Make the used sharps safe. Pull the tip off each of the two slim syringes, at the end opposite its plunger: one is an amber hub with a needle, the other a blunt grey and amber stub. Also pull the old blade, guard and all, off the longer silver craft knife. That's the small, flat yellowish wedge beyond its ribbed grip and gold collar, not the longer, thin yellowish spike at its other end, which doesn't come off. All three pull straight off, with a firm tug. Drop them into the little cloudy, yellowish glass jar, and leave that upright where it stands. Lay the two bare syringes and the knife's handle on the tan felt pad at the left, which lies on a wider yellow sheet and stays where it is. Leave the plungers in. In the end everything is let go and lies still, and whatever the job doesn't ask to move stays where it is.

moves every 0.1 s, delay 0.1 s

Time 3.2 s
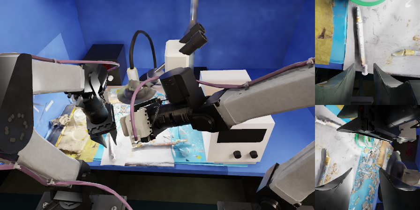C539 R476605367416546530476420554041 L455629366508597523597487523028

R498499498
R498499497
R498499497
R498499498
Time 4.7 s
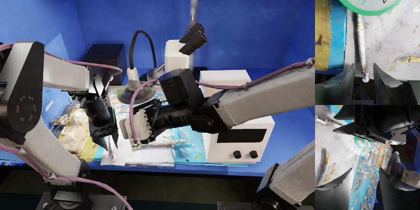C539 R476605366416546530474419553041 L455634366507599516597489523028

L500507502496499500500
L500506503497499500500
L500505503
L499505502
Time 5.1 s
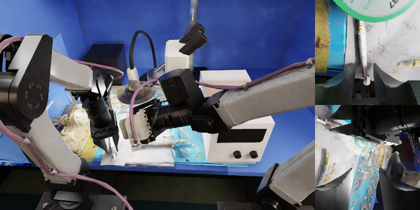C539 R476605366416546530474419553041 L455636366506599510597491524028

L499505502
L500505502
L500505502
L499505502
L499505502
L500505502
L500504502
L500502502
L499502503499499500472
L499503503499499500472
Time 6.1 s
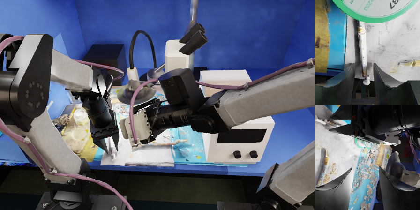C539 R476605366416546530475419552041 L455636366506599510597492524020

L501502503500499498489
L501501502500499498493
L502501502500499498493
L502502502500499498493
L500493501503500497493
L499484500507501496493
L494481488508511490493
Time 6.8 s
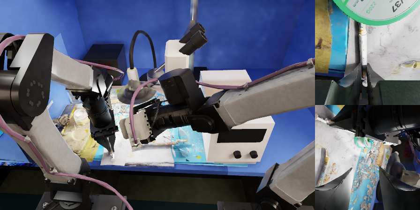C539 R476605366416546530475419552041 L455636367505599511597492524008

L487483475506519485493
L487492470504529482493
L492496474505537480493
L497493486510542482493
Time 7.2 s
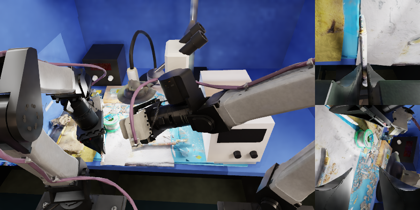C539 R476605366416546530475419552041 L449631360520597513597479511008

L499489495514544485493
L498484505517544490493
L495479515520543493493
L493477522521542496493
